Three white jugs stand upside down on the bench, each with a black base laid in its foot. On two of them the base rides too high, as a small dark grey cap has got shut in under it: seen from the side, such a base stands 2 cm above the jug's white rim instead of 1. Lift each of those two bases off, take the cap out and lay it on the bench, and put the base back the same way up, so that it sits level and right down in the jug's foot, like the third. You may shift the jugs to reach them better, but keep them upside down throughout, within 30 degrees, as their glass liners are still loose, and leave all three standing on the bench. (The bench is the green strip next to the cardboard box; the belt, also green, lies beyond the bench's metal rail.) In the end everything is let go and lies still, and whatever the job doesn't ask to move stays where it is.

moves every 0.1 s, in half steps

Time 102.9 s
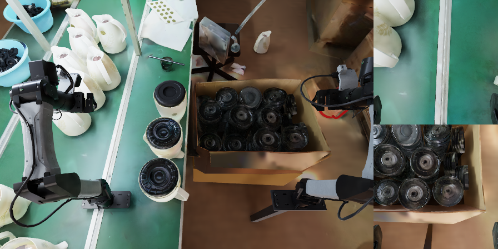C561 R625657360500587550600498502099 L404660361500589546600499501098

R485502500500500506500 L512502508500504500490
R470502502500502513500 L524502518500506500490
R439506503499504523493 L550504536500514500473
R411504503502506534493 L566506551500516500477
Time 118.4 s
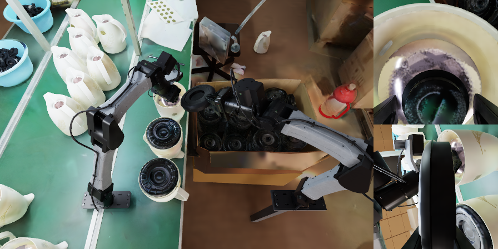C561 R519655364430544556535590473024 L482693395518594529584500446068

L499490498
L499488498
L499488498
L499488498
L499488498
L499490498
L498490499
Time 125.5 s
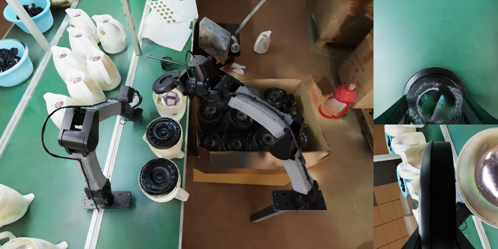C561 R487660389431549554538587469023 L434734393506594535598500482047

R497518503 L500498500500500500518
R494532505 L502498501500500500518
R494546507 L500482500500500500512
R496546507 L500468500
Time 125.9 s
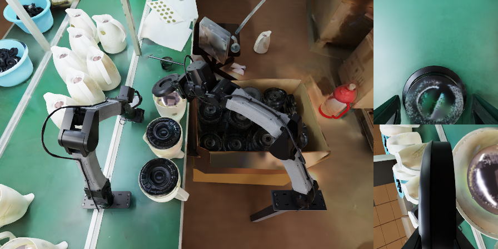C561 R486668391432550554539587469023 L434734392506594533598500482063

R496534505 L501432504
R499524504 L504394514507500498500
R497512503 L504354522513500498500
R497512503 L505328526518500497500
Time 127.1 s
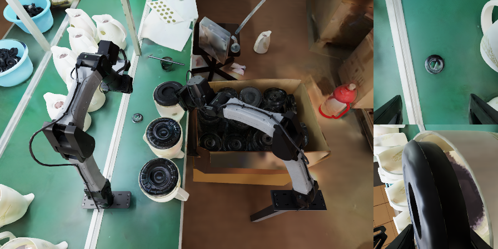C561 R487685390432550553539586469042 L436675391507594533598500479058

R511480493 L596444424502534499484
R498484501 L604446412507538498484
R487486509 L597444398509538497484
R481488515 L589448383507538496484
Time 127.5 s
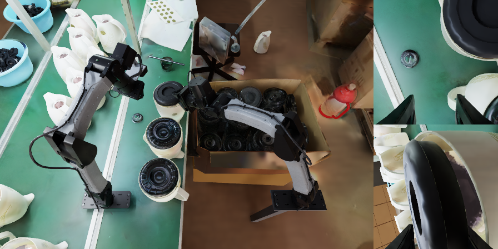C561 R487685390432550554539587469042 L453669378514594532591500460034

R481488515 L578466371505540497484
R487486509 L569480368503542497484
R492486506 L560488363501542498484
R493486504 L555488364503542497488
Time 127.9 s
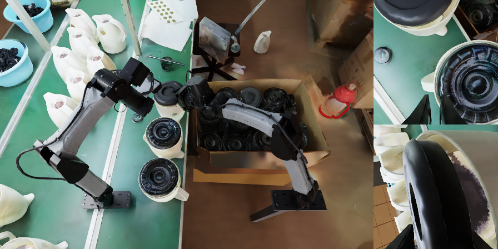C561 R486686391432550554539587469042 L466667358521593529579501439009

R501484498 L544490359503544497491
R511480491 L533490355501546496494
R519478485 L518490355502546494500
R527478479 L508492354501546496500
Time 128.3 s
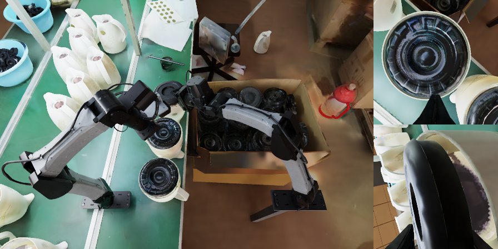C561 R486685391432549554539587470042 L472666336529593523561501421000

R535474473 L492496352501550498500
R536474471 L482496352501552498500
R538474470 L471498368501548498500
R539474468 L465498381501544498500
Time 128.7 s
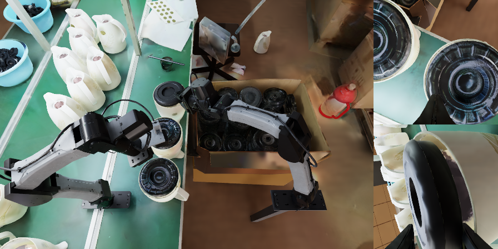C561 R490684388432549554539587470042 L471665313536592515536501407000

R544468465 L469502409499534498500
R547464462 L473504431498526499500
R546460464 L479506460499514502500
R544452465 L484506478499506502500
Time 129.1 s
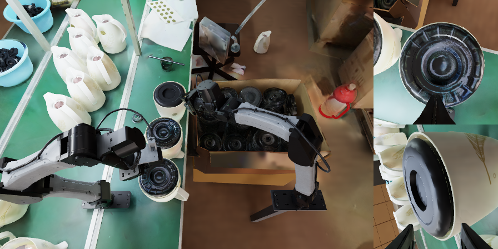C561 R496683383432551553540586469042 L469665303539592510522501402000

R533454474 L486504490
R522462482 L486504490
R516474488 L486504490
R514482488 L486504490
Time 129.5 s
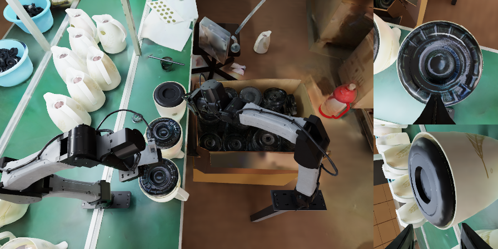C561 R498680382432550554539587469042 L468665302539592509521501402000

R511480493 L490502493
R506482495 L493500496
R503492497
hold
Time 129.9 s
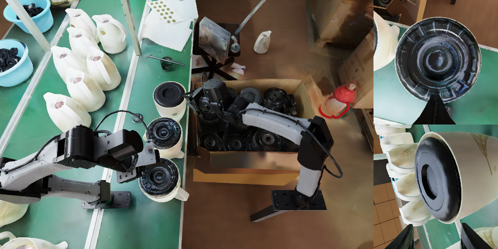C561 R499677381431548554538587470042 L467665302539592509522500402000

hold
hold
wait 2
R511492493
R519486485
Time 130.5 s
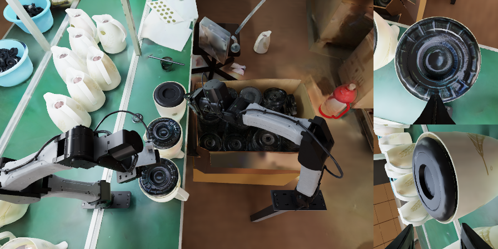C561 R500678380432549554539587470042 L467665302539592509522500402000

R538466470
R552450457
R561442435501496504500
R563444416502494507500
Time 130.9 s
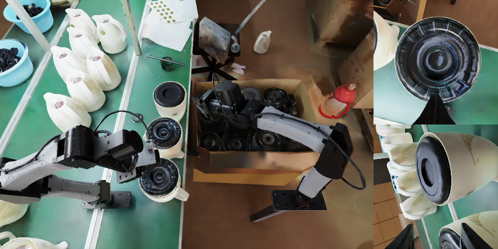C561 R510670372431549554538587470042 L467665302539592509522500402000

R550464396503484509500
R530482378503474511500
R513496366502466513500
R507502364504462514500
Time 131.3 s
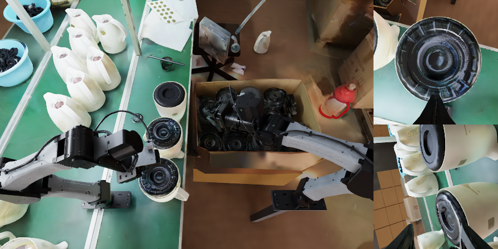C561 R518666353423542548535591477042 L467665302538592509522500402000

R506502362504462514500
R506502360504462514500
R506502360504462514500
R508502362504462514500
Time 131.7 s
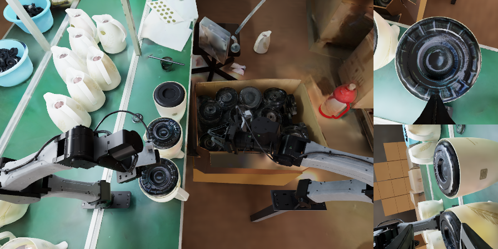C561 R522665330412534533531594486042 L467665302538592509522500402000

R507504364504464514495
R507506364505464512495
R483518376505466512500
R462528390505470512500
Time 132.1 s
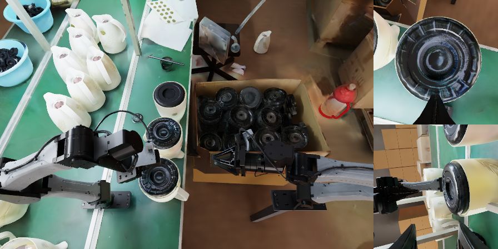C561 R522664308404522515522598496038 L467665302538592509522500402000

R436548429501482502500
R420566459500492494500
R429560487498500491500
R443546495498500493500
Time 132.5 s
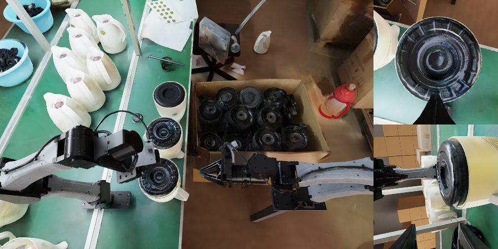C561 R512672301403522509522597498038 L467665302538592509522500402000

R465520498
R476504495
R483494495
R483494495
R483494495
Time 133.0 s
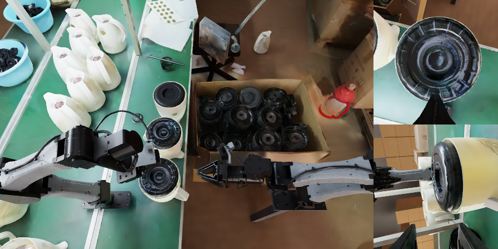C561 R510675301403523509523597498038 L467665302538592509522500402000

R485494495
R487492494
R491486495
R492486498
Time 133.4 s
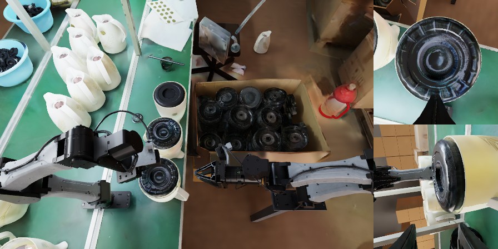C561 R508674301403523509523597497038 L467665302538592509522500402000

R496494499
hold
hold
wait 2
R485506500 L499510502498498506500
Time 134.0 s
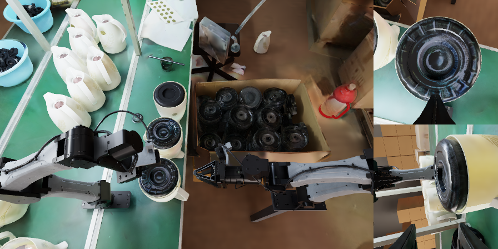C561 R508674300403522509522597497038 L467665302538592509522500402000

R468512501501500502500 L497520503497498510500
R452522500 L494542507494496519500
R444528500502500501500 L493560510492494527500
R450526500 L495562511491492529500
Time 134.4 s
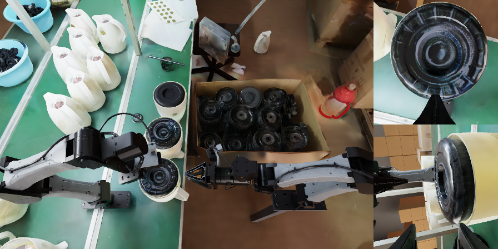C561 R499677300402520509520598498038 L465671302529595507523500403000

R460524501 L495558511491492529500
R472520502 L495548509494494519500
R477518501 L496544507497494510500
R487512502 L500528506499496504500
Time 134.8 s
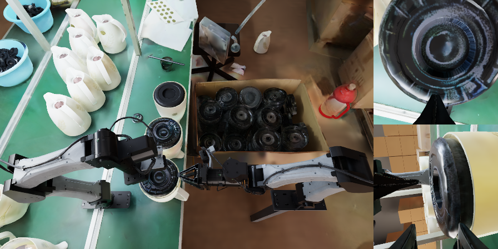C561 R494680300403521509520598498038 L464679302518598505524500403000

R494508500 L500522506
L500520506
L498522508
L498516508
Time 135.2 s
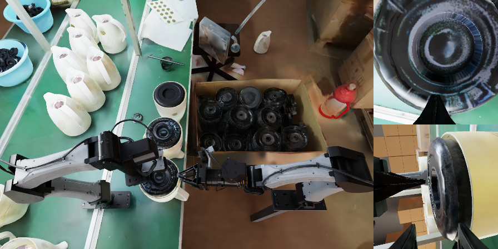C561 R494681300403521509521598498038 L464683302518598505524500403000

L500514506
L500514506
L500516506
L500516506
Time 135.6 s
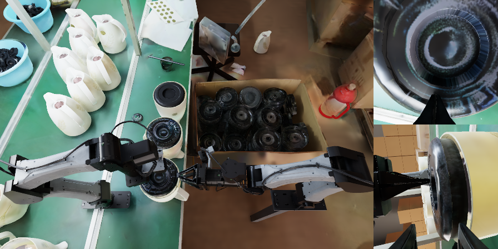C561 R494681300403521509521598498038 L464685302518598505525500403000

L502512507
L502506507
L502502507
L502502507
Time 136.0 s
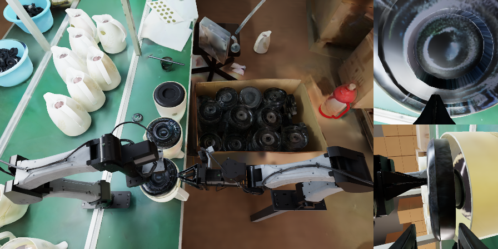C561 R494681300403521509521598498038 L464686302518598505525500403000

L502502507
L502502507
L501502504
hold
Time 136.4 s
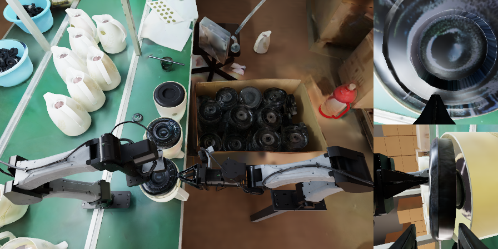C561 R494681300403521509521598498038 L464686303519598505526500403000

hold
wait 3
R498504501
R496508501
R489510501
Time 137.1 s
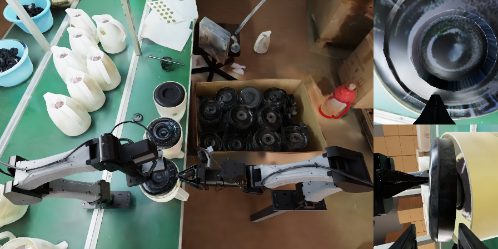C561 R493681301403521509520598498038 L464686303519598505526500403000

R487510500
R485506502
R485502502
R487500502
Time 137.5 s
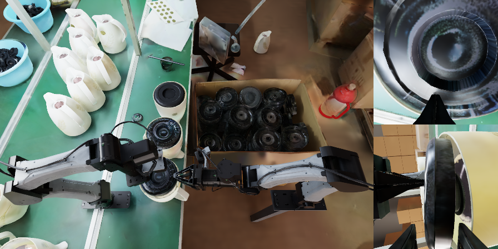C561 R490682301403521509521598498038 L464686303519598505526500403000

R487500502
R485500502
R485502502
R487502502
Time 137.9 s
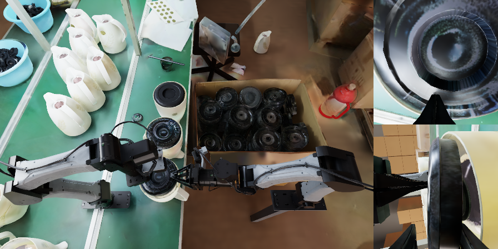C561 R488682301403521509521598498038 L464686303519598505526500403000

R485504502
R487502502
R493502502
hold
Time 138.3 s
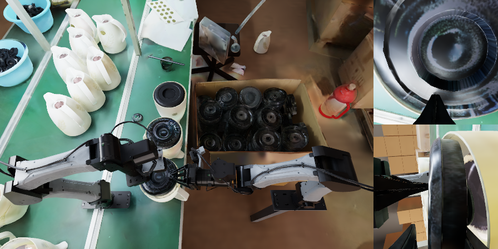C561 R486682301403521509520598498038 L464686303519598505526500403000

hold
hold
R499502502499500498492
R499502502499500498492
R499498502500500500484
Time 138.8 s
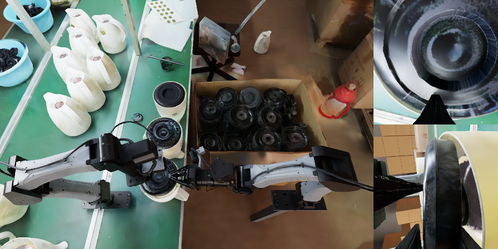C561 R486683301403522509522598498028 L464686303519598505526500403000

R499494502499500502484
R499494502499500502485
R500494500499500502486
R500494500499500502492
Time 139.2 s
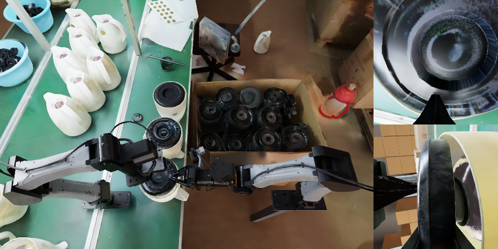C561 R486683301403522509522598498024 L464686303519598505526500403000

R500494500499500502492
R500494500499500502492 L500484500
R500494500 L500468500
R500478500 L498434501502500494514
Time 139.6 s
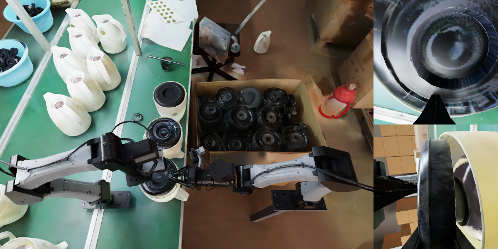C561 R486683301403522509522598498024 L463685303515599504526500403002

R502462501498500499490 L499404502505498485510
R511432499499500496490 L501388504511498464534
R519398499499500496490 L495392503512498452526
R560384495498500499490 L496420499510500461530
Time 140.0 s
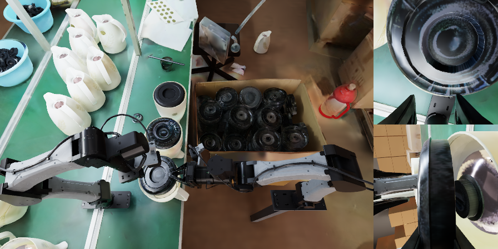C561 R487676301405529509529596498024 L462673304528596508528500404041

R601394491499500498490 L508438494509504471519
R631428487498500493490 L528470492503508490518
R638454487497500489490 L536490492499508502510
R642484486497500482490 L545500490497510510514
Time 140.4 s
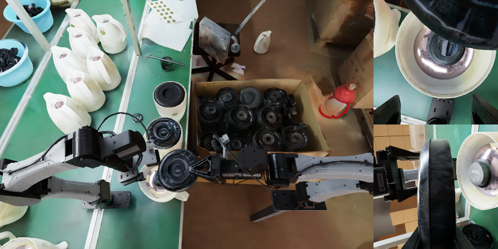C561 R507658299405531509531595497024 L465672303529595508526500403066

R642502486496500478490 L547502491497510510510
R630504485498500480490 L543498490498510508511
R617502485496500484490 L537492488499510502507
R587508488498502487490 L526484489499508498500
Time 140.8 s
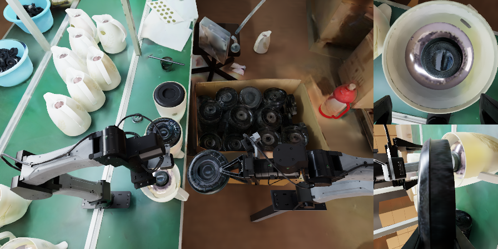C561 R529655297409541508540591497024 L470676303518598505522500403079

R565506492497502491490 L515478492500506494500
R535508496498502493490 L512472493501504490500
R517506499 L511470493502504488500
R506506500 L509472492501504490500
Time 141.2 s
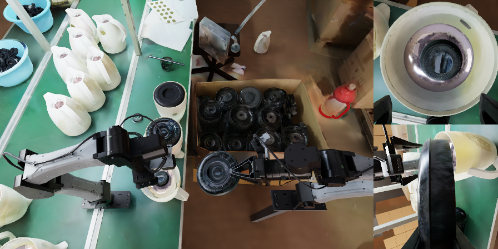C561 R534655297410543508542590496024 L471676303518598504522500402079

R506508500 L509472492501504490500
R506508500 L506478493500504492500
R506506500 L500488494
R504504499 L497492495
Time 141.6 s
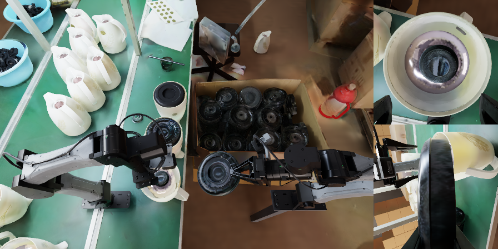C561 R535656296410544508543590496024 L472674302521598505521500402079

R502504501 L497494497
R502506501 L499494498
R500506500 L499496498
R500506500
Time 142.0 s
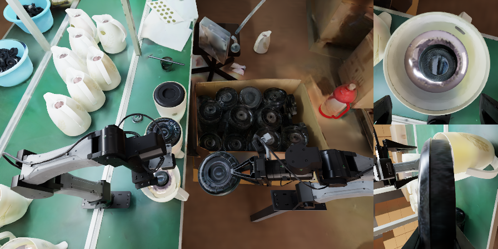C561 R535655297410543508543590496024 L472673302522597505521500402079

R500506500
R500506500
R500506500
R500504500
R500504500
R500504500
R500504500
R500504500
R500504500
R500504500
R500504500
R500504500
R500504500
hold
L506516500498500506500
L511532499499500510500
L519558499496502520492
L525584499495502530492
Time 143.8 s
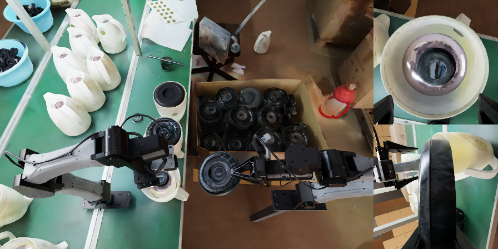C561 R535656297411544508544590496024 L474676302520598504519500402074

L517592499494502527492
L508584500496500522500
L498568499498500514500
L496564499499500510500
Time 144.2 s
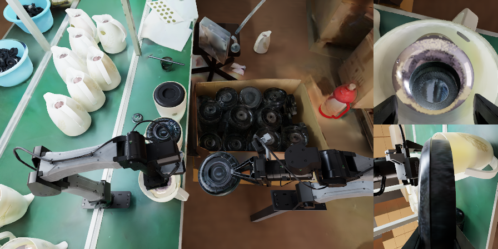C561 R535656297411544508544590496024 L477686302513599503518500402068

L492552500499500510500
L490536499499500510500
L492524500498500508500
L494522500498500506500
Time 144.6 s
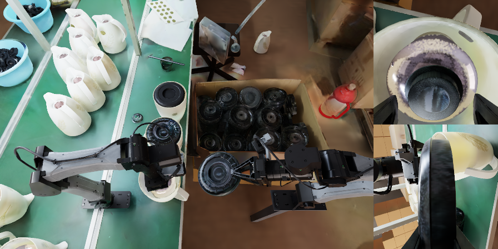C561 R535656296411544508544590496024 L477689302511599502518500402068

L494522500498500506500
L494522500500498506500
L494516500
L498510501
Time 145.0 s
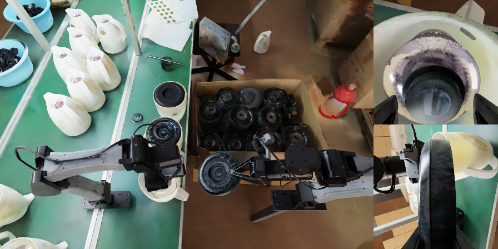C561 R535656296411544508544590496024 L476691302510600502518500402068

L500506500
L500504500
hold
hold
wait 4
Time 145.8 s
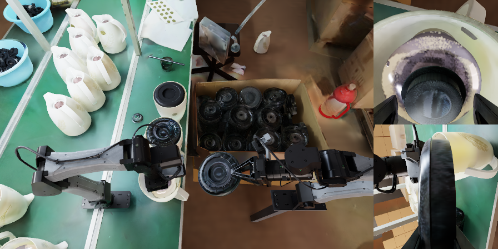C561 R535656296411544508544590496024 L476691302509600502518500402068

hold
L500500500500500500492
L500500500500500500492
L500500500500500500484
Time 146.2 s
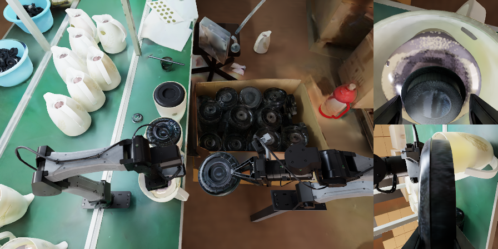C561 R535656296411544508544590496024 L476691302509600502519500402058

L500500500500500500484
L500500500500500500484
L500500500500500500484
L500500500500500500492
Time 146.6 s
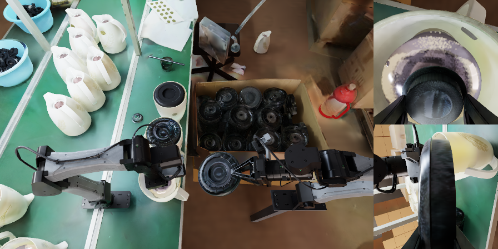C561 R535656296411544508544590496024 L476691302509600502519500402052

L500500500500500500492
L500484500499500498492
L502468501500500494490
L502434499502500486490
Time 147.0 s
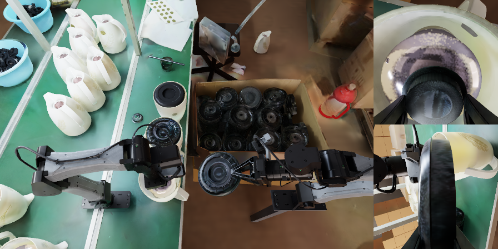C561 R535656296411544508544590496024 L475690301508600502519500402052

L507400496504500478490
L507404471503514476490
L502420444502528478490
L492448422501540484490
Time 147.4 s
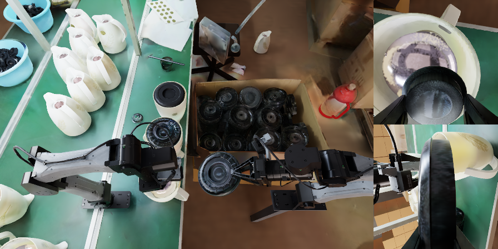C561 R535656296411544508544590496024 L476680295515599501509500400052

L488464413500544485490
L479472410498546487490
L471476410499548489490
L461484415498548493490
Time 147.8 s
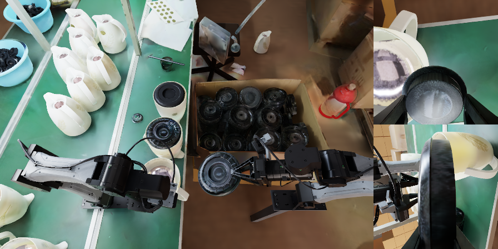C561 R535656296411544508544590496024 L473677279519598497482500402052

L456490418499548496490
R489500501 L448492424499546496490
R477500501 L442492428499548496490
R457500504 L440494436497546495490
